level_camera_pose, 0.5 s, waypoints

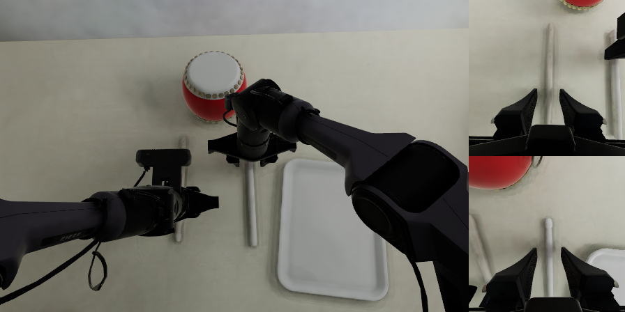R 32 677 351, -1 100 9, 100 1 2, 43. L -109 674 264, -1 90 43, 100 0 2, 42. Camera 706, 0 88 47, 100 0 0
R508669338499600509600501502043 L473669316499590543600500502042

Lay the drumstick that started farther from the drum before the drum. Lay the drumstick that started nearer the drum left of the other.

R508655337500600509600500502044 L472656312499591542600500501044
